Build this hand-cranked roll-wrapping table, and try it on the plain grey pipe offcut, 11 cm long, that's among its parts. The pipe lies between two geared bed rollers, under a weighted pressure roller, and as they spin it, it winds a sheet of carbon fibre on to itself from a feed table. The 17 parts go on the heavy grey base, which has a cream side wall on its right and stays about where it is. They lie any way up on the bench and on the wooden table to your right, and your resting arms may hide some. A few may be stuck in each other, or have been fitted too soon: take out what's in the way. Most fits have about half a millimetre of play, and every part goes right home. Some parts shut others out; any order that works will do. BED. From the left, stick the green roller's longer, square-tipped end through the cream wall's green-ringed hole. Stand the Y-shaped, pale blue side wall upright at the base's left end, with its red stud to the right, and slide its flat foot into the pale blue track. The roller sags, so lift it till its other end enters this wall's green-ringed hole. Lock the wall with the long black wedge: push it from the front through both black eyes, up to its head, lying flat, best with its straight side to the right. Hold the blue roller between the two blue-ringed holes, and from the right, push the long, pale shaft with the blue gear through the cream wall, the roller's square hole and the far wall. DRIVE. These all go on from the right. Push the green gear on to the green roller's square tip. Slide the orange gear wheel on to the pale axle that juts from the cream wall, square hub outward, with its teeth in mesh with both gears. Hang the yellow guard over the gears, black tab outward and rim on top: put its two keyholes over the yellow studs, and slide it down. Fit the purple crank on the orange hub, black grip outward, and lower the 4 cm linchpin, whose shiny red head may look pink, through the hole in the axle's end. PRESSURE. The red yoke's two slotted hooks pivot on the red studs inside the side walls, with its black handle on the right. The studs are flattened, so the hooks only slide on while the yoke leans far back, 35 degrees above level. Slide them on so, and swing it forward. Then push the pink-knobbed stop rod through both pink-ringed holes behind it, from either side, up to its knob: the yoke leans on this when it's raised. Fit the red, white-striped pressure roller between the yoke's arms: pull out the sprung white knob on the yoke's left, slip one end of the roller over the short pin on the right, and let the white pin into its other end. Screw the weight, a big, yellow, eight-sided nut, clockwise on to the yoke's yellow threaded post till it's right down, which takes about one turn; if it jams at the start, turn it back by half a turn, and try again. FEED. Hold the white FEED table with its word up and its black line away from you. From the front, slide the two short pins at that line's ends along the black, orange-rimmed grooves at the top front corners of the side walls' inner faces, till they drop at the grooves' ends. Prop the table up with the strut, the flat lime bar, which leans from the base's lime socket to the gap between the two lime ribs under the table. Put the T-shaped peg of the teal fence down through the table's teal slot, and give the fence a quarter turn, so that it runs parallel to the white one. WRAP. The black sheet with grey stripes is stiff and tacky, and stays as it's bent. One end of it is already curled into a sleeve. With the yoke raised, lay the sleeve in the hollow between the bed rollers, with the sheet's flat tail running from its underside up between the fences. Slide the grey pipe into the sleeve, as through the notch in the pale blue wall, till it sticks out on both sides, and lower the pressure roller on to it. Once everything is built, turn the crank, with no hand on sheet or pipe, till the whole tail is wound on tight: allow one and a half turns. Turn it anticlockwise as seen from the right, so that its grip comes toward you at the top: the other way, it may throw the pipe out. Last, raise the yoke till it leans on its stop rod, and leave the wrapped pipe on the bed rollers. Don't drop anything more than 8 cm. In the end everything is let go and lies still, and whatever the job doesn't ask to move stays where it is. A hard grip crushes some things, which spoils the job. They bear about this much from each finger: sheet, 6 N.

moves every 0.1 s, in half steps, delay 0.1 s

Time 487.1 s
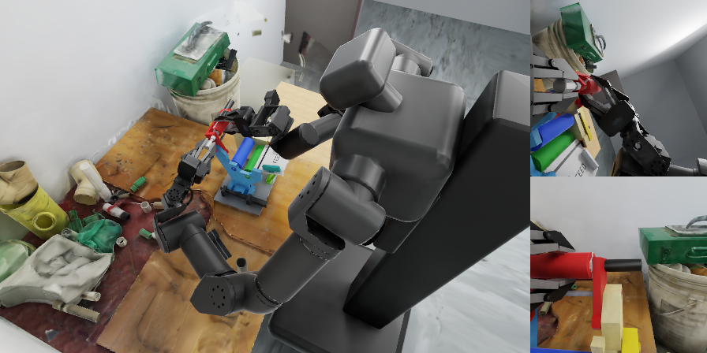C554 R467691437414540533537592486036e580692451 L462689415536499593587537466019e493681300

L503500512
L506500515
R500498496 L506500513
L505500511
L505500509
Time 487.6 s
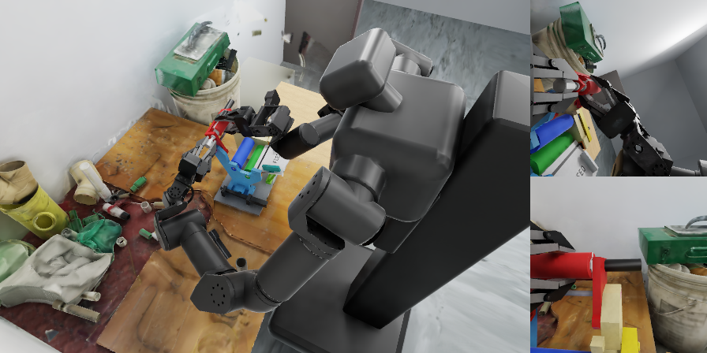C554 R467691437415540534537592486036e580692451 L462689416536499593587537466019e493681301

L505500508
L503500506
L503500506
L502500504
L502500504
L502500504
L502500504
L502500504
L502500504
L502500504
L502500504
L502500504
R500500500502500500514 L502500504500500500514
R500500500502500500510 L502500504500500500512
R500500500500500500508 L502498504502500500510
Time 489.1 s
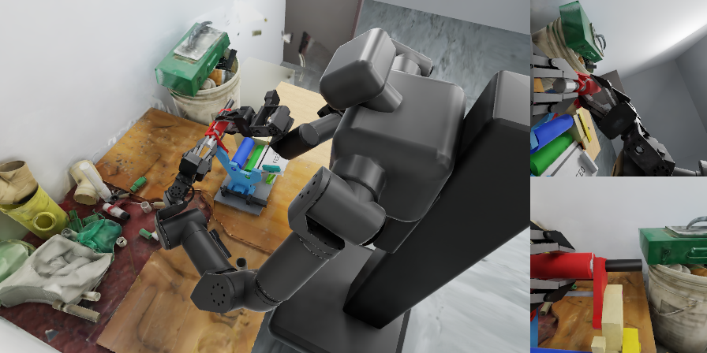C554 R467690437414539533536592486044e579692451 L463690417537500593587536466028e493682302

R500506504 L496494500
R502508504 L496498498
R502506504 L496498498
R502506504
R500504502
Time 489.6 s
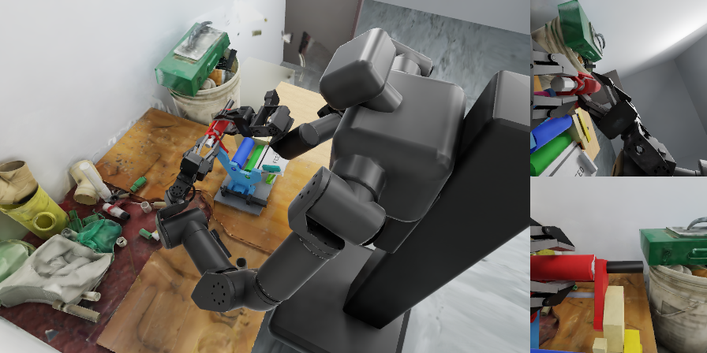C554 R467690437414539533537592486044e579692451 L463689418537499593587537466030e493682302

hold
hold
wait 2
R513494494 L489502471
R527486489 L478502444
R529488487 L475506440
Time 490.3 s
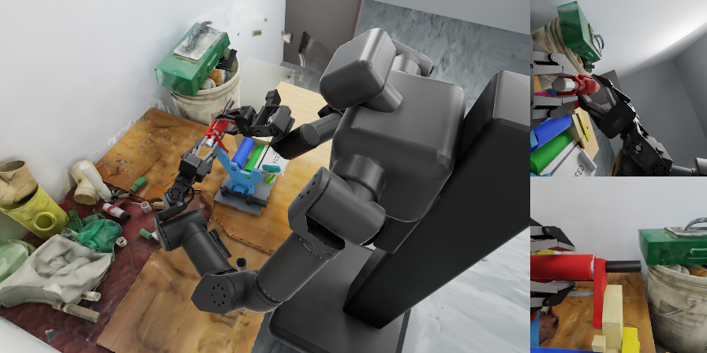C554 R470689436414539534537592486044e581692451 L461689412537498593587537467030e493681300

R535486486 L490514449494508515500
R543484485498498496500 L500526450491516527500
R541488491491494493500 L502526460492518533540
R536490502487492489500 L507528471490518533540
R529492511485492488500e527490523 L509526475489520531540
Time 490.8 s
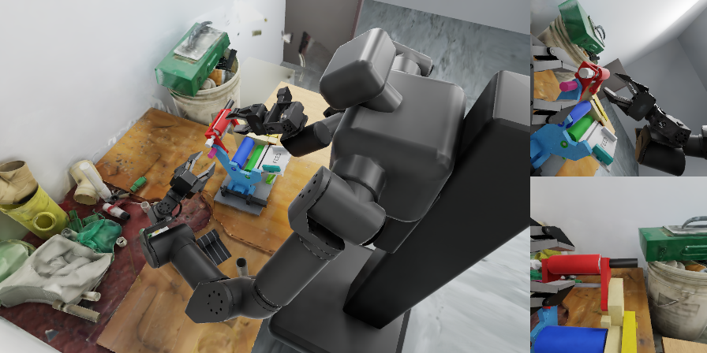C554 R479686434416546529542589482044e586691453 L461695401547513587572552454061e491678297

R522494514485492490500e525488523 L509528473489520531534
R520498518487492489500 L509528475492518533522
R520496518487492489500 L511526475492518533511
R518494518487494489500 L509528473489520531500
R518492518487494489500 L507528473489520531500e493494507
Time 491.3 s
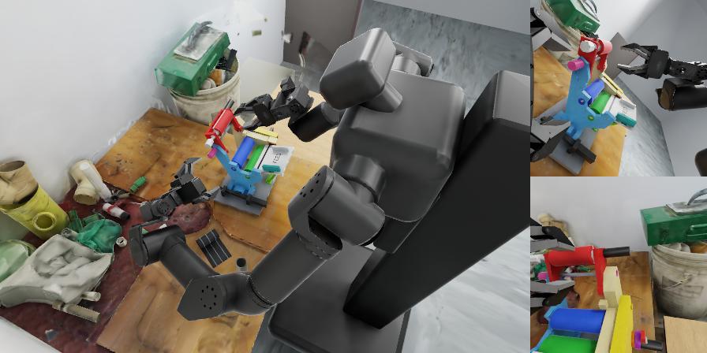C554 R484687438420558515553580473044e591686461 L464702394554535576545565438094e488675298

R518494518487492489500 L507526475489518531500
R518494520487492489500 L507522477491518531500
R519494522487494491500 L505524473492520533500
R518494520487494491500 L503524472492520533500
R518498518487494489500 L501526472490520533500
